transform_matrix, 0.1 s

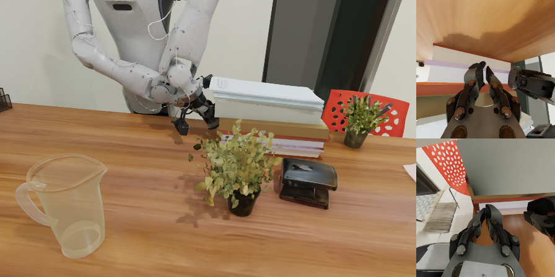R 138 382 52, 1 96 -28, 100 -1 1, 0. L 232 374 51, -27 52 -81, -85 -52 -5, 0. Camera 1110 466 498, -86 -12 -50, -16 99 4
right matrix: -0.004 1.000 0.010 0.138 0.283 -0.008 0.959 0.382 0.959 0.007 -0.283 0.052; gripper: 0.000
left matrix: 0.448 -0.853 -0.269 0.232 -0.676 -0.520 0.523 0.374 -0.586 -0.052 -0.809 0.051; gripper: 0.000

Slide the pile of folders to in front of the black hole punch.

right matrix: -0.003 1.000 0.009 0.138 0.280 -0.008 0.960 0.384 0.960 0.006 -0.280 0.054
left matrix: 0.450 -0.852 -0.267 0.233 -0.673 -0.520 0.526 0.376 -0.587 -0.057 -0.808 0.051
